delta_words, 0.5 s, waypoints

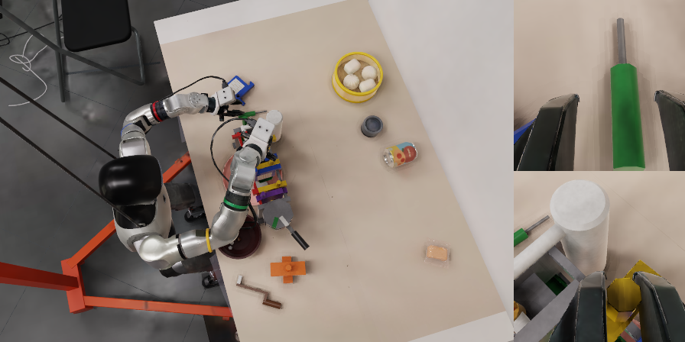R 31 1166 475, 36 64 68, 88 0 -47, 12. L -52 1355 652, 83 53 16, 18 1 -98, 32. Camera 1413, 0 95 30, 100 0 0

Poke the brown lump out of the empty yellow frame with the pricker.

R left 1 down 13 tipaway 0 close 12 L right 0 open 1
